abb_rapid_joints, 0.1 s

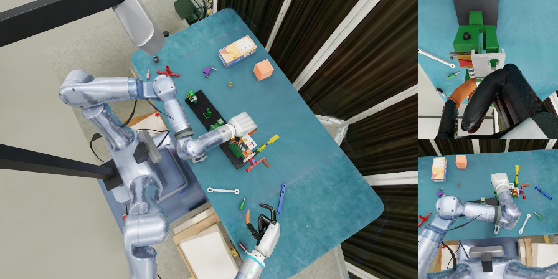R joints -28 -78 102 -91 146 50 -201, 302 -358 301, 10 100 0, 100 -10 0, 39, tips -39 91 118, -59 124 141, -43 77 79, -57 76 66, -73 78 56. L joints -111 -107 -51 -70 -28 92 74, 436 -111 200, 6 -49 -87, 99 11 1, 35, tips 14 92 122, 35 128 142, 30 83 80, 44 81 69, 59 84 56. Camera 197 -224 1051, 12 20 -97, 87 -50 0
T_ROB_R: MoveAbsJ [-28.4,-78.0,101.6,-91.4,145.9,49.9,-200.9], vmax, fine, tool0;
T_ROB_R: g_MoveTo 39.0;
T_ROB_R: Set_thumb [-38.6,90.9,118.2];
T_ROB_R: Set_index [-58.9,123.9,141.2];
T_ROB_R: Set_middle [-42.6,77.1,78.7];
T_ROB_R: Set_ring [-56.9,76.2,66.1];
T_ROB_R: Set_little [-72.6,78.1,56.4];
T_ROB_L: MoveAbsJ [-110.5,-106.8,-50.6,-70.4,-28.4,92.1,73.9], vmax, fine, tool0;
T_ROB_L: g_MoveTo 34.5;
T_ROB_L: Set_thumb [14.1,92.0,122.0];
T_ROB_L: Set_index [34.8,127.5,142.1];
T_ROB_L: Set_middle [30.0,83.4,79.7];
T_ROB_L: Set_ring [44.4,81.4,69.3];
T_ROB_L: Set_little [58.5,84.3,56.3];

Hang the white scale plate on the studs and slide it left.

T_ROB_R: g_MoveTo 42.1;
T_ROB_R: Set_index [-58.9,123.5,141.1];
T_ROB_L: MoveAbsJ [-110.6,-106.7,-50.7,-71.5,-28.3,93.2,73.4], vmax, fine, tool0;
T_ROB_L: g_MoveTo 0.0;
T_ROB_L: Set_thumb [14.2,91.7,122.3];
T_ROB_L: Set_index [34.8,127.2,142.1];
